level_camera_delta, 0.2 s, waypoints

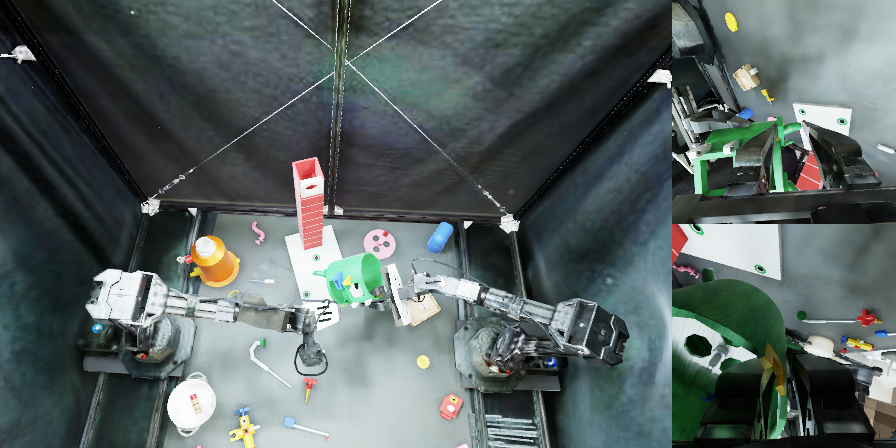R 111 1047 295, -80 60 -2, 27 32 -91, 4. L 36 1070 273, 53 81 24, -83 55 -3, 35. Camera 1226, 4 90 44, 100 -4 0

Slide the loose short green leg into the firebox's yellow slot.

R500502493500497500496 L501502489500500501465
